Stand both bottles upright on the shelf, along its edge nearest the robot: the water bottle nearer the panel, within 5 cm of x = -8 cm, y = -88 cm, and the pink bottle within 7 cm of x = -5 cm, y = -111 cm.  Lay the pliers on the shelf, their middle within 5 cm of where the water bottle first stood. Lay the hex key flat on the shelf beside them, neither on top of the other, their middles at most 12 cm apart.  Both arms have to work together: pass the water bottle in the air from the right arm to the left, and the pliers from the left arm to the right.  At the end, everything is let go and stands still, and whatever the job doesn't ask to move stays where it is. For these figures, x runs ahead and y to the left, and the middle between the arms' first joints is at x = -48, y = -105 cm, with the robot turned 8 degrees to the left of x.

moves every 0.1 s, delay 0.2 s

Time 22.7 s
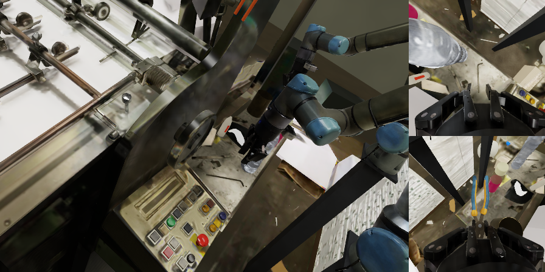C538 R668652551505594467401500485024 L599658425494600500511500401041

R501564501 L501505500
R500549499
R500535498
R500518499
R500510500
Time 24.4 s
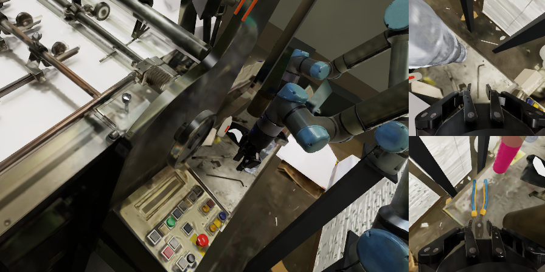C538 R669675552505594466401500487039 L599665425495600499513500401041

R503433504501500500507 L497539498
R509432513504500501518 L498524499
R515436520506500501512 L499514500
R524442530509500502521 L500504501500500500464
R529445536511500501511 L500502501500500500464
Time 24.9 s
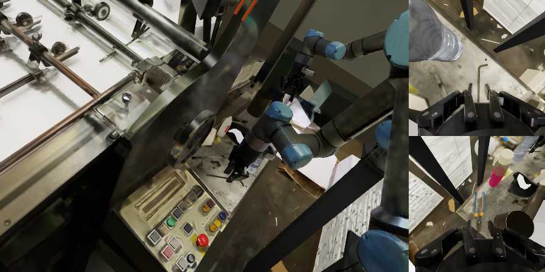C538 R672647555504595469401500487058 L598680425495600500513500401035

R530452536512500502510 L500501500500500500464
R527457532510500501500 L500501500500500500481
R519470523507500501500
R513479516505500500500
R506491507
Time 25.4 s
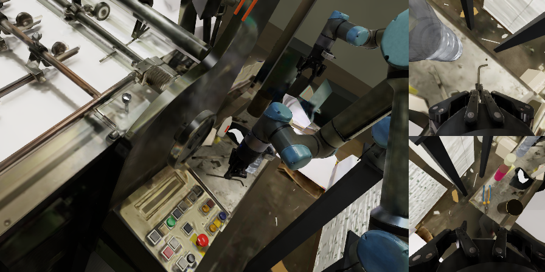C538 R683626570502599484401500487069 L598680425495600500513500401004

R503495504
R501499501
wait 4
L500493500
L500485500
L500463500500499500497
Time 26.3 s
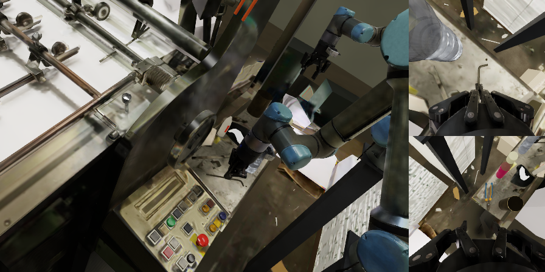C538 R685624571502599487401500487069 L598680425495600500513500401004

L500448500500498500497
L500432500500493500497
L500429500500490500497
L500426503500486501497
L500426504500486501497
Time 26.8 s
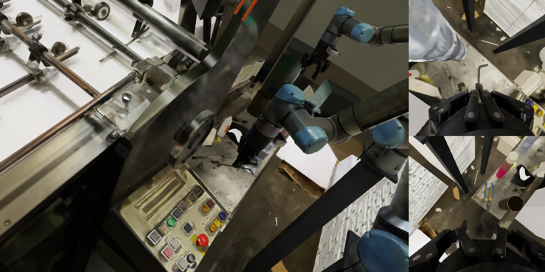C538 R685624571502599487401500487069 L598657424496600499520500402004

L503428511500485500497
L505430517501485500497
L510436530501484500497
L513439535500484501497
L520454545500484500497
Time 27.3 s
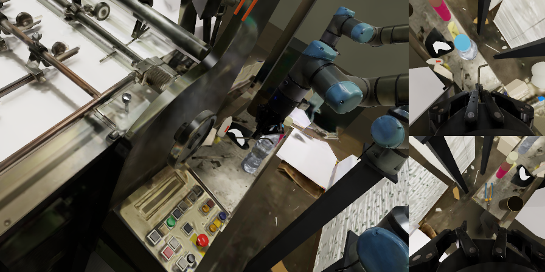C538 R685624571502599487401500487069 L600625430496600498542500409004

L524465550500485500497
L530483558500485500497
L533492562500485500497
L535502564500484500497
L535505564500484500497
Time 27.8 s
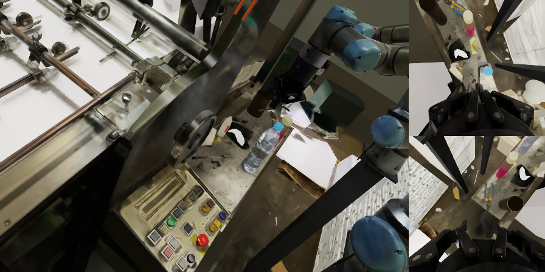C538 R685624571502599487401500487069 L611611454496600496563500423004

L535512562500484500497
L535517561500485500497
L535522560500485500497
L535524561500484500497
L535526560500484500497
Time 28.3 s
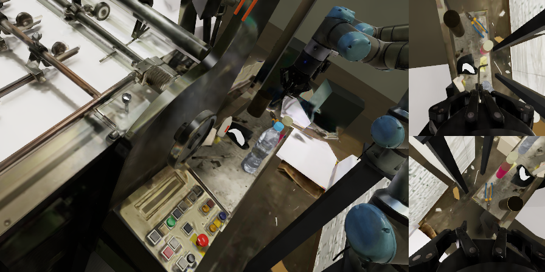C538 R685624571502599487401500487069 L627616482497600496580500441004

L535526560500484500497
L534526559500485500497
L534527559500484500497
L531533554500485500497
L528539548500485500497
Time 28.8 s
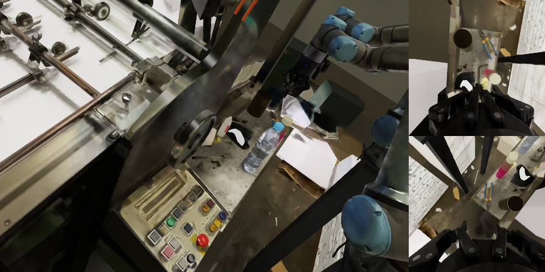C538 R685624571502599487401500487069 L642628510498600495593500463004

L519552534499487500497
L512561524500488500497
L505570511500492500497
L503572506500495500497
L501568501
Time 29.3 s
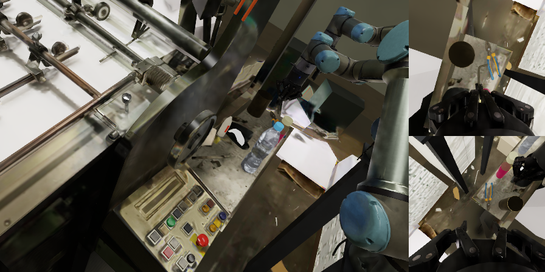C538 R685624571502599487401500487069 L651652525499600495598500482004

L501564500
L501546501
L501534501
L500517501
L500510500
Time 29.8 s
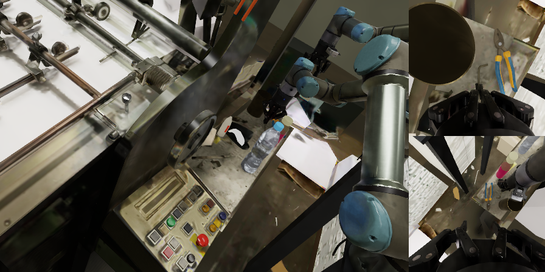C538 R685624571502599487401500487069 L651678525499600494599500484004

L500503500500500500520
L500501500500500500520
L500499500500500500520
L500497500500500500508
L500484500500500500509
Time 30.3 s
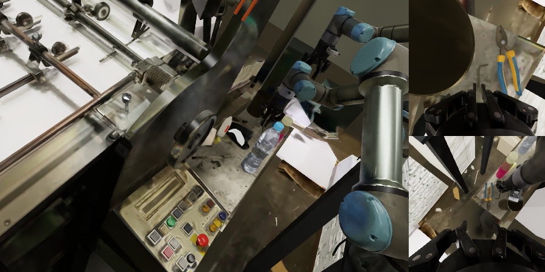C538 R685624571502599487401500487069 L651680525499600495599500484024

L500472500500500500509
L500452501500500500531
L500442500500500500523
L500434501501500500532
L500434501501500500519
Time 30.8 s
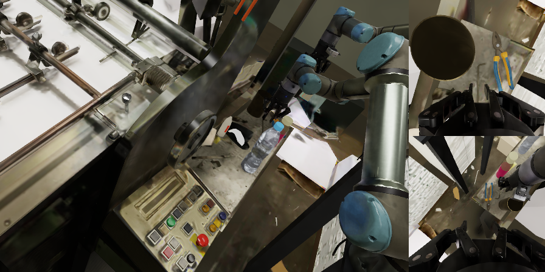C538 R685624571502599487401500487069 L651666525499600494599500484046

L500450501500500500510
L500463501
L500483501
L500491501
L500498501
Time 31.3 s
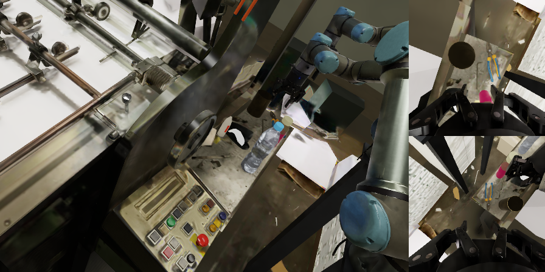C538 R685624571502599487401500487069 L651646525499600494599500484065

L500498501
L500498501
hold
hold
hold
hold
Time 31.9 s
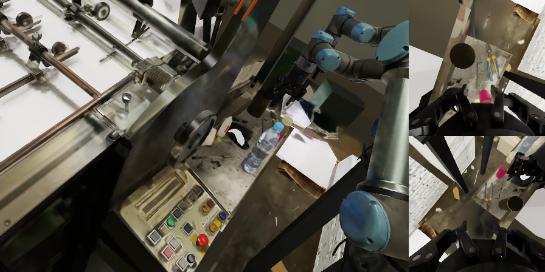C538 R685624571502599487401500487069 L651645525499600494599500484065

hold
hold
hold
hold
hold
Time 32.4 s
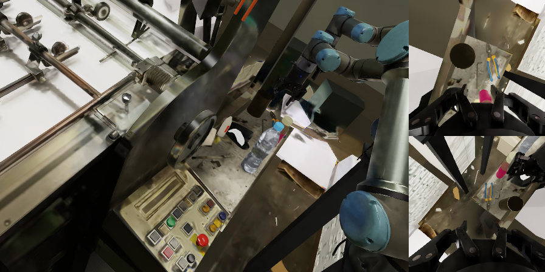C538 R685624571502599487401500487069 L651645525499600494599500484065

hold
hold
hold
hold
hold
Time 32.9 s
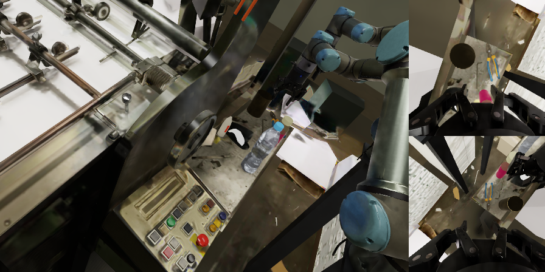C538 R685624571502599487401500487069 L651645525499600494599500484065

done
